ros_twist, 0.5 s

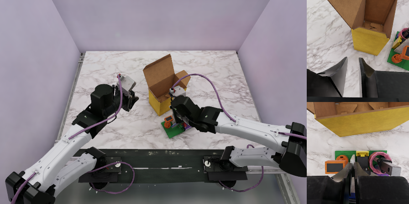R 220 -62 140, 65 30 -69, 43 -90 1, 6. L 265 126 226, 71 -61 -34, -66 -75 -1, 20. Camera -107 49 848, 48 -1 -88, -1 -100 0

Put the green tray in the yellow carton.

right_twist: {linear: {x: -0.014, y: -0.021, z: 0.086}, angular: {x: -0.11, y: 0.06, z: 0.08}}
right_gripper: {position: 0.000}
left_twist: {linear: {x: 0.000, y: 0.000, z: -0.001}, angular: {x: 0.00, y: 0.00, z: 0.00}}
left_gripper: {position: 0.020}
